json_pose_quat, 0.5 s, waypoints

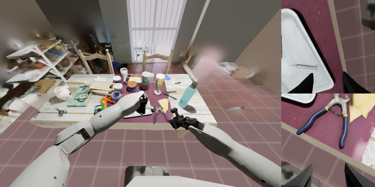R 457 -187 158, 51 26 -82, 45 -89 0, 44. L 526 56 175, 0 0 -100, -97 26 0, 39. Base. Camera 159 61 827, 66 1 -75, 0 -100 -1
{"right": {"position": [0.457, -0.187, 0.158], "rotation": [0.070, -0.928, -0.221, -0.292], "gripper": 0.044}, "left": {"position": [0.526, 0.056, 0.175], "rotation": [0.002, -0.609, 0.793, -0.001], "gripper": 0.039}, "base": [0.000, 0.000, 0.000]}

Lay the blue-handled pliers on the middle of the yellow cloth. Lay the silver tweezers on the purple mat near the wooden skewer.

{"right": {"position": [0.456, -0.188, 0.157], "rotation": [0.068, -0.929, -0.224, -0.287]}, "left": {"position": [0.525, 0.056, 0.176], "rotation": [0.002, -0.608, 0.794, -0.002]}, "base": [0.024, 0.000, 0.000]}
